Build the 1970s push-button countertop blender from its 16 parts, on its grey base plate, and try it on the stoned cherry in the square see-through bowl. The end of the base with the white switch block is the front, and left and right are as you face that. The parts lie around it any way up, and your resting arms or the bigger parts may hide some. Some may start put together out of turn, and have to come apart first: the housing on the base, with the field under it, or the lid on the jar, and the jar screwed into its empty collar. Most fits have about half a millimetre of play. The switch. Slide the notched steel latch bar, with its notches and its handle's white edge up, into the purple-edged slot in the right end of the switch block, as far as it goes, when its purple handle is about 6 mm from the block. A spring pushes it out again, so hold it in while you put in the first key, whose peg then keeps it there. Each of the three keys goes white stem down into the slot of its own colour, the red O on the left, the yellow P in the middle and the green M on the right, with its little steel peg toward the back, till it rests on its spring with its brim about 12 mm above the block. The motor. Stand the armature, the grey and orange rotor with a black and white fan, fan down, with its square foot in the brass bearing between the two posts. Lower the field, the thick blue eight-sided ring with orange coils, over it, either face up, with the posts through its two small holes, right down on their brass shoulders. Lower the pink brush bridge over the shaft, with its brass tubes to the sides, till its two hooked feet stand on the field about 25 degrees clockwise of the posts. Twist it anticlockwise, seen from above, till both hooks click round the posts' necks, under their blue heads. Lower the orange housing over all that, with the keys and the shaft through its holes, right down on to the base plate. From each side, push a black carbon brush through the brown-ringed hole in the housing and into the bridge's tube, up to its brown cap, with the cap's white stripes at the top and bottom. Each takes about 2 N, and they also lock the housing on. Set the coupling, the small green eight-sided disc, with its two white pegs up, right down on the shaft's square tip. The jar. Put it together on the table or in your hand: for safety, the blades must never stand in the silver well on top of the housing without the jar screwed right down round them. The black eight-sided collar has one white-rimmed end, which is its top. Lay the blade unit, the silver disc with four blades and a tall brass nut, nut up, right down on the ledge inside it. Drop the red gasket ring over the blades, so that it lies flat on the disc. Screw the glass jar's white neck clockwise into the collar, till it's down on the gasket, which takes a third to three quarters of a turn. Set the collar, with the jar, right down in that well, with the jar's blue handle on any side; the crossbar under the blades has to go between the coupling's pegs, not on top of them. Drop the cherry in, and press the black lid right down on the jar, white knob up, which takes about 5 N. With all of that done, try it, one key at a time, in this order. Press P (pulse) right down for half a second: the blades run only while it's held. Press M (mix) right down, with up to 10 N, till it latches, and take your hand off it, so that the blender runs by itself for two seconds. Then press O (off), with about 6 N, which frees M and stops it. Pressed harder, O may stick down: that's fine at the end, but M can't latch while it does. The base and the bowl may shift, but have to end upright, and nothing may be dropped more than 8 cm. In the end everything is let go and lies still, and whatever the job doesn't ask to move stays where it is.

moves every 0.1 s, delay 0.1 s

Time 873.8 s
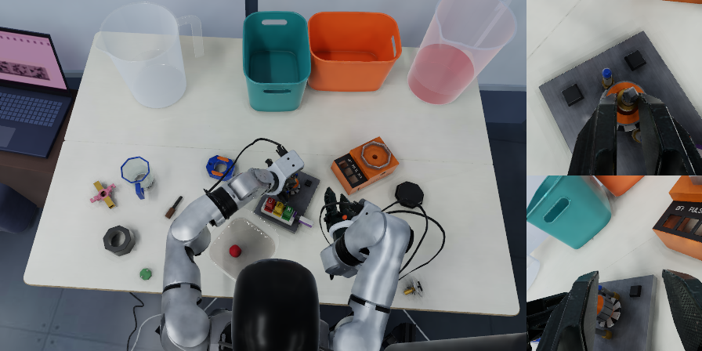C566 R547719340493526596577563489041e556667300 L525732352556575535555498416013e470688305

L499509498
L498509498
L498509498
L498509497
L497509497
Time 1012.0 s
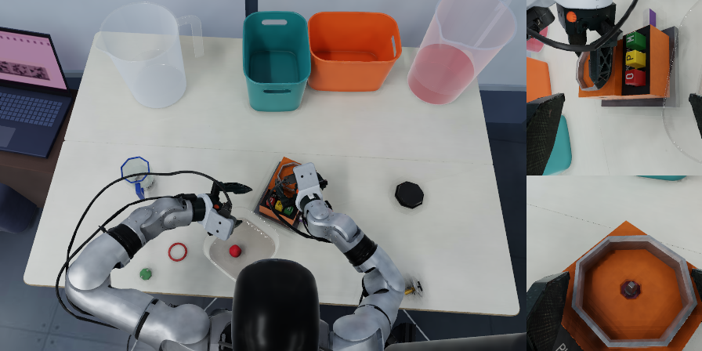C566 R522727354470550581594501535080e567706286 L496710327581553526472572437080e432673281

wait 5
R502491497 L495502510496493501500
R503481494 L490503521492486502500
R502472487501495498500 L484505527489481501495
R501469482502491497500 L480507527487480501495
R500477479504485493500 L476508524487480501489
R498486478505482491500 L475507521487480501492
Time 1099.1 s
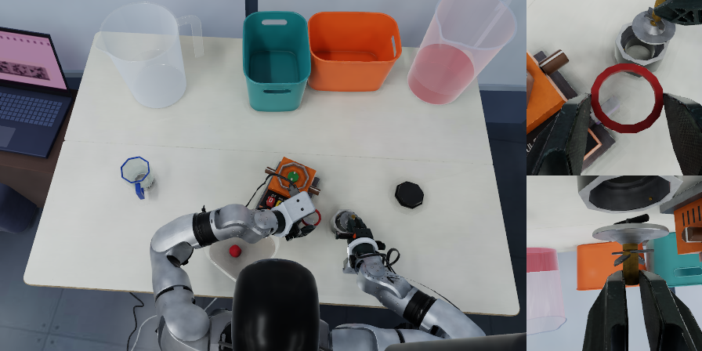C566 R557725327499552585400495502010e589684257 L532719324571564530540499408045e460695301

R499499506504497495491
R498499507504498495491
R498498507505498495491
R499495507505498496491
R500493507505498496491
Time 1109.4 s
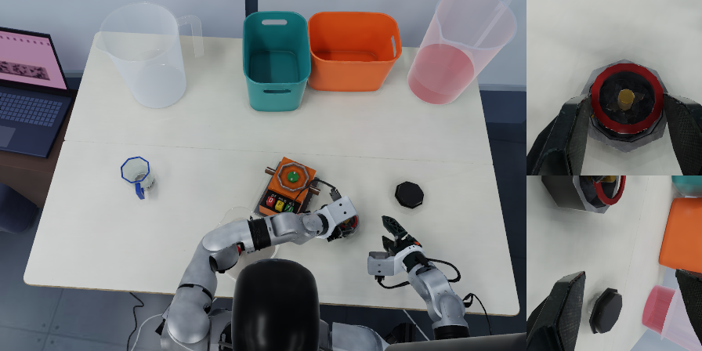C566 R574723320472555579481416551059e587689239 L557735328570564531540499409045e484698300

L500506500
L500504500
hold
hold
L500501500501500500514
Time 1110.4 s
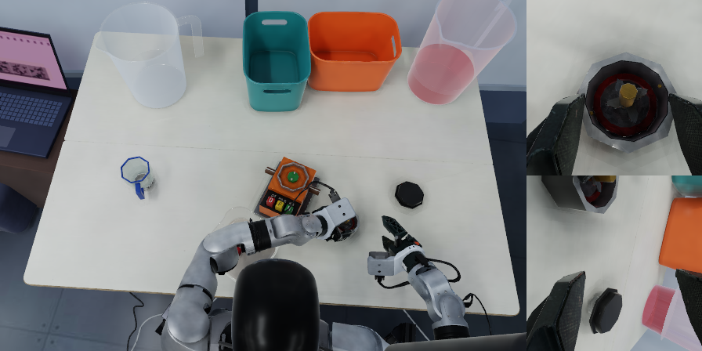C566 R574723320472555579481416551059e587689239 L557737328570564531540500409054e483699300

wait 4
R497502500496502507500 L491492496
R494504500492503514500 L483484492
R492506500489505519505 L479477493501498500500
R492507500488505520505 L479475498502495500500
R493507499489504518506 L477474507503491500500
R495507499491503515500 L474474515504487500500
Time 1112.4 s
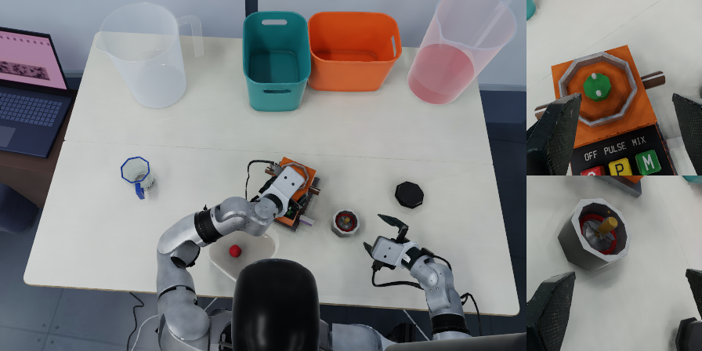C566 R568729320449553568536442573073e587693244 L523714342551558564575507434058e462697300

R497503500493503513500 L460489516501487496500e482503492
R497503500495502509500 L472490512501491497500
R497503500495502509507 L470491511500491497507
R497503500494502510507 L466493510499491496507
R497503501493503513500 L458493512499489496500
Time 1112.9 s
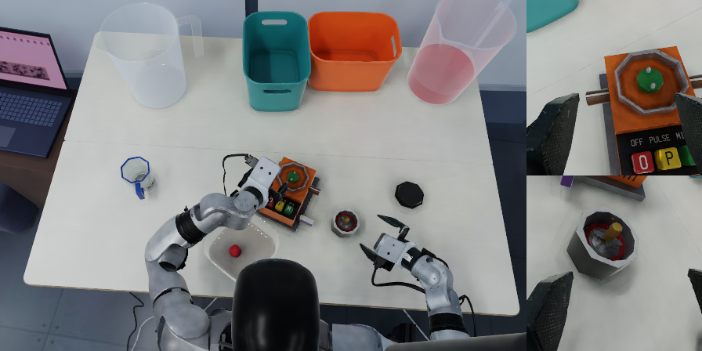C566 R567730320444550566547454575077e587695245 L510712347543556570584504445063e455698298

R497503500494502509500 L472493508500493496500
R497503500494502509500 L472494507500493496500
R497503500493502510500 L466495507499491496500
R496502501493502512500 L458495509498489496500e485501488
R497502500495501509500 L471494507499493496500e492502492
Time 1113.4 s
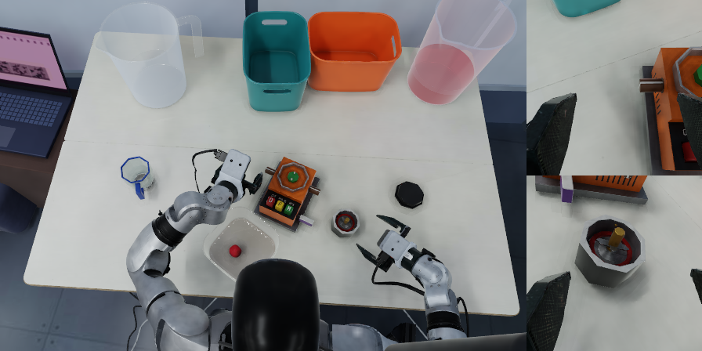C566 R566731320439546565557469576079e586697246 L495711351536556574590499457065e447697294

R497503500495502509500 L468498506498492497507
R497503500494502510500 L461499506498491497507
R496504501493503512500 L453499506497489497500
R496502500495502509500 L466498505498492497500
R495503501495501509500 L467499503498492498500
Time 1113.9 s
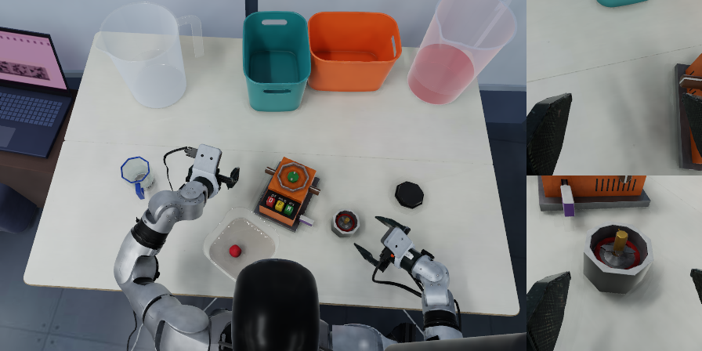C566 R565732320435540564564484575079e586700247 L481711353531558576594493467071e442697289

R494503501494501510500 L462502502498491498500
R494505502493502512500 L454503502497489498500
R495504501494502509500 L466500503498492498500e494500493
R496502501497501505500 L465500502498491499507e495500493
R497500500 L460503499497490499507
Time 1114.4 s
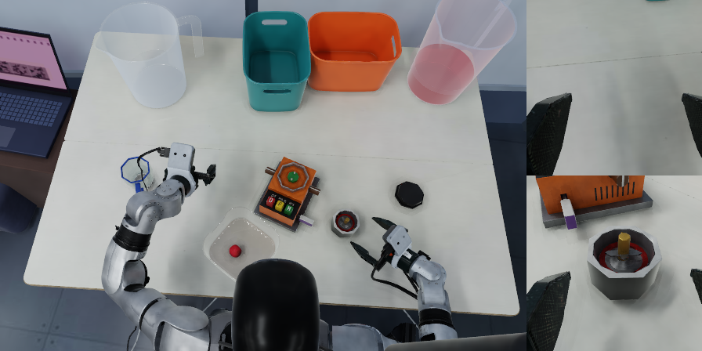C566 R564734321432535564568499573079e585702248 L467712354525560576597489478072e438696285

R498499500 L452506498497488500500
R498499500 L465502499498491500500
R498499500 L466503498499491500505
R498499500 L461505497498490501505
L453508495498488502500
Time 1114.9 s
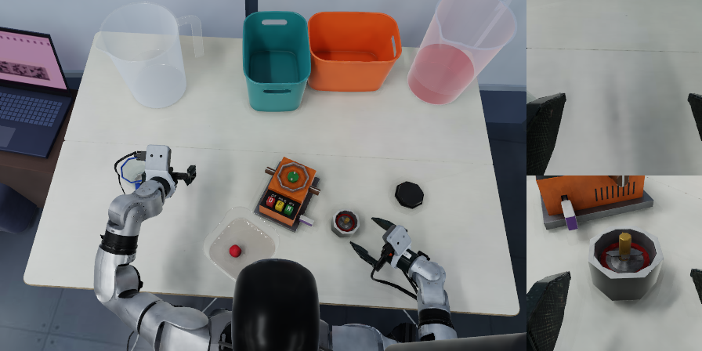C566 R563734321432535564568500573079e584702248 L451716353514565575599487492081e435695281

L464503498499490501500
L466506496499489502500
L464508495500488504500
L461510493500487505500
L471503497501491504500
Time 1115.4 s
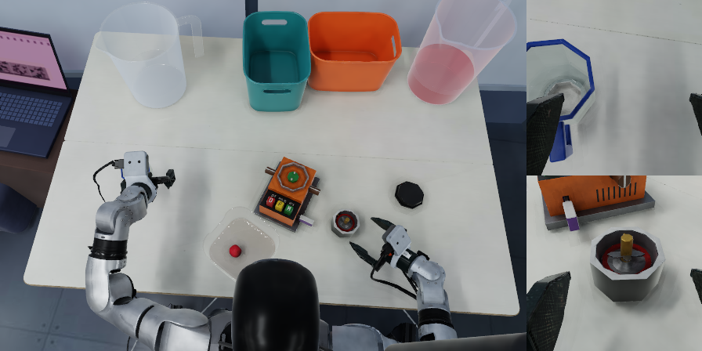C566 R563734321431535564568500573079e584702248 L439721351504567574599489505081e433695277

L476502498501492504500
L478505497501492505500
L478507496501491505500
L483504498501493504500
L487502501502495503500
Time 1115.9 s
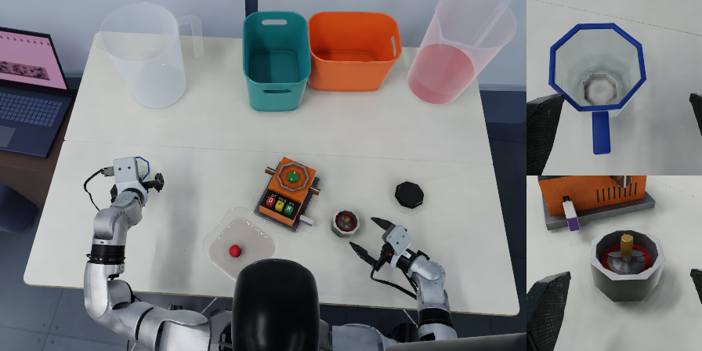C566 R563734321431535564568500573079e584702248 L431725350493567574599494515081e432696275

L488503502502495503500
L488505501501495503500
L489507500500496503500
L488507500500496503500
L489507500500496503500
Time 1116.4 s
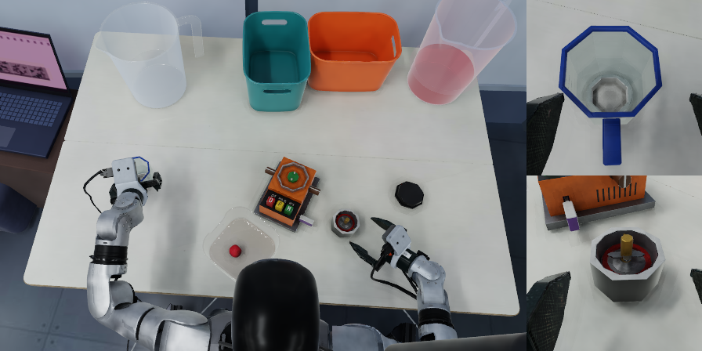C566 R563734321431535564568500573079e585702248 L429727351488565575598496519081e433698275

L491504500500497503500
L492502499500498502500
L493500499
L494500498
L494500498
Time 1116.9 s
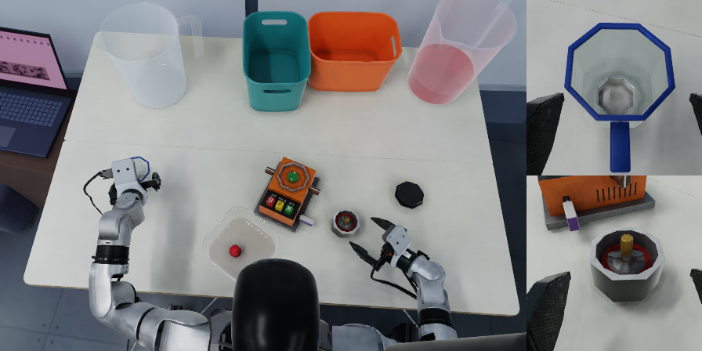C566 R563734321431535564568500573079e585702248 L428728351486565575598497521081e433699275

L494500499
L495499499
L496499499
L498499500
hold
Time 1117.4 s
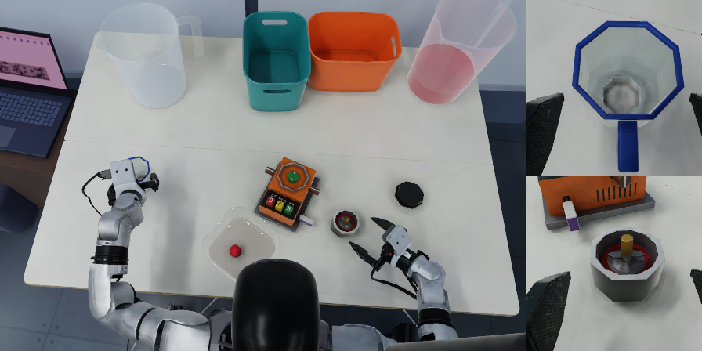C566 R563734321431535564568500573079e584703249 L427728351484565574598498522081e433699275

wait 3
R493506506
R487512512500499500500
R486515512 L499506506
R492518506498499497500 L498511510500501501500
R494515503498500497500 L497513512
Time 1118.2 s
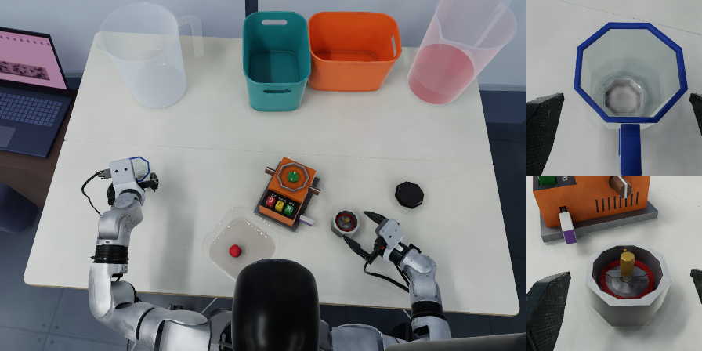C566 R559735325430532563567501574079e583705252 L426729352484565575598498522081e434699275

R496512502 L499513509
R496510502 L499511507
R497509502 L500510506
R497508502 L501509506
R497508501 L502508506
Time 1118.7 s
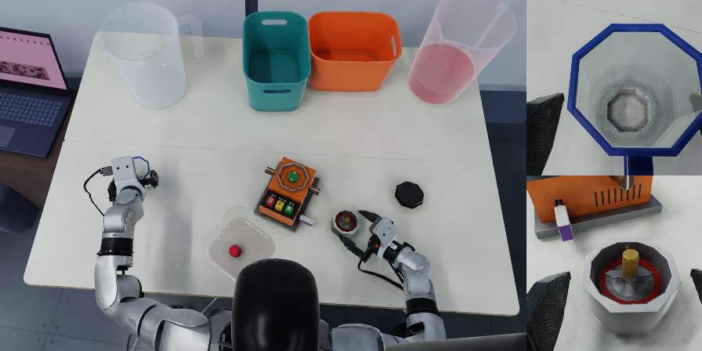C566 R557738327430533563567501574079e582707254 L425734356484565574598500522081e436699279

R497508502 L501507506
R496508502 L501508506
R497507502 L502506505
R498507500 L503504503
R499506500 L504502502
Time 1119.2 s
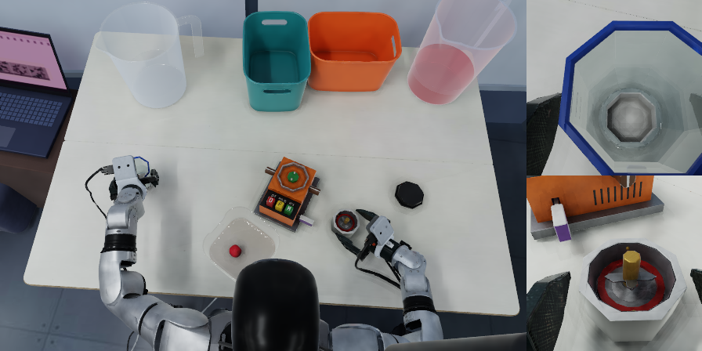C566 R556739328430533563567501574079e581708255 L424736357483565574598500522081e437700281

R499505499500499498469 L505501502501501500471
R499504499500499498469 L504500502501501500471
R499503499500499498481 L504500501501501500483
R500504499500500498485 L503501501500501500484
R500504499499500499485 L503500501500501500484
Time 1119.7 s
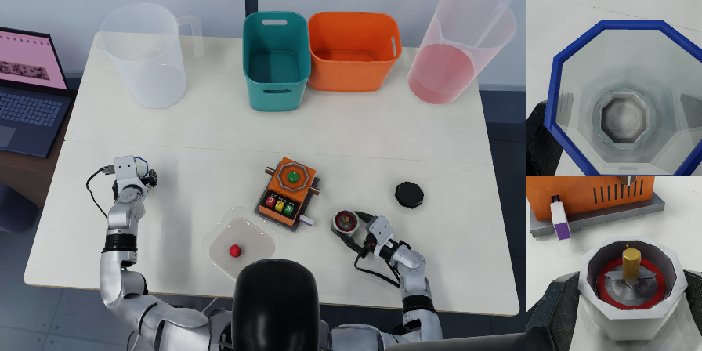C566 R556739328430534563567500574064e581708255 L425736358484564575598499521069e437700281

R500503499499500499485 L502501501500500500484
R500503499 L501501500
R501503499
R501503499
R500503499
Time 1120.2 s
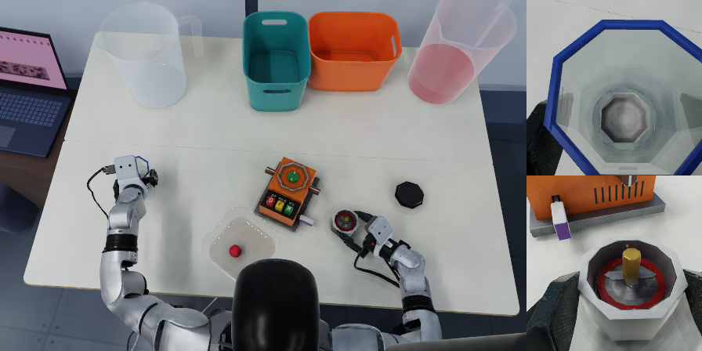C566 R556739328430534563567499575064e581709255 L425736358484564575598500521069e437700281

R501503499
R501503499
R501503499
R501503499
R501503499
R501503499
R501503499
R501503499
R501503499
R501503499 L500487500
R501503499 L500475500
R501503499 L509464499501504499490
R501503499 L515455500504507499490
R501503499 L521457499504509498490
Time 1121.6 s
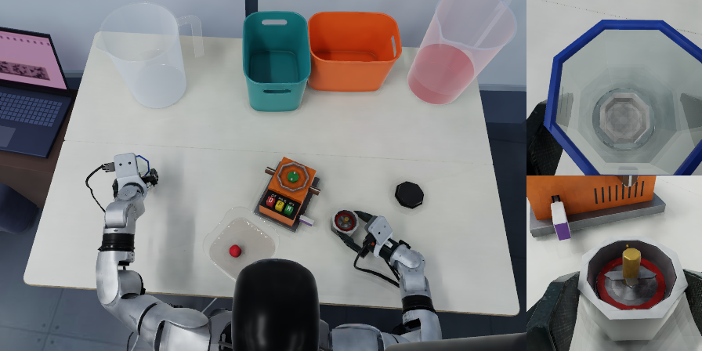C566 R556739328430534563567499575064e581709255 L427731357487566574598500518069e436698280

R501503499 L528465497504510498490
R501503499 L532469495504512498490
R501503499 L535470495505513497490
R501503499 L523476497504509498490
R501503499 L525479496505509498490
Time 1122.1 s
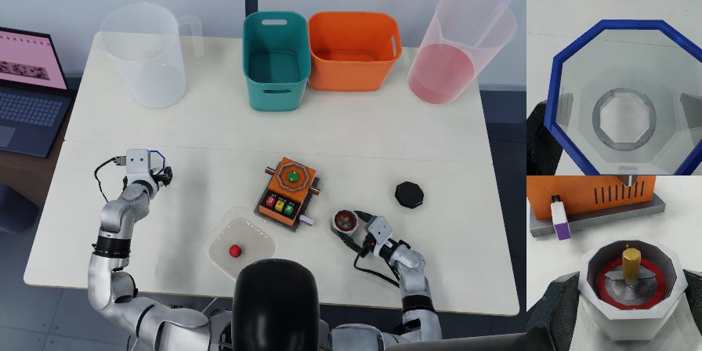C566 R555739328430534563567499575064e581709255 L441719354503565576600495500069e434695278

R501503499 L528480495505510498490
R501503499 L536477494506513498490
R501503499 L525480496505509499490
R501503499 L526483495505509499490
R501503499 L530484494506510498490
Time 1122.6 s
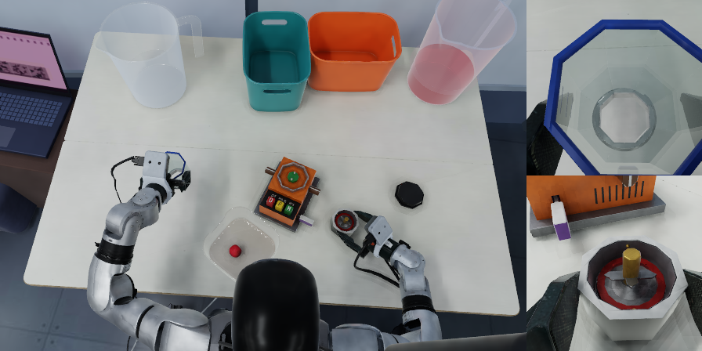C566 R555739328430534563567499575064e581709255 L454714350517562577598493483069e433695278

R501503499 L537483493506513497490
R501503499 L527486495505509498490
R501503499 L527487495505509498490
R501503499 L532487493506510498490
R501503499 L539487491506513498490e508509508
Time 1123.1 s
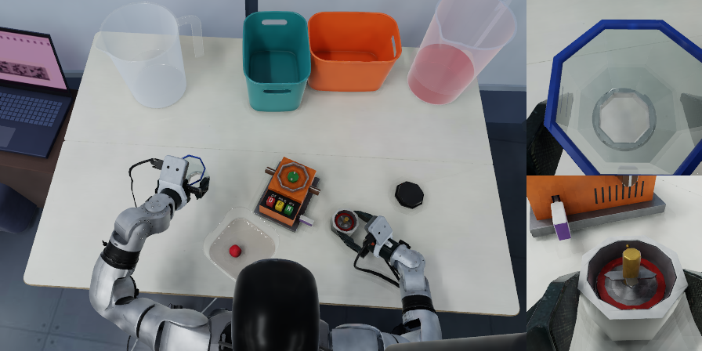C566 R555739328430534563567499575064e581709255 L467710346531557576594492467069e434696278

R501503499 L529489494505510499490e507508507
R501503499 L528490493505509499490
R501503499 L529489493506509500490
R501503499 L539489489507513499490
R501503499 L530493492505510499490
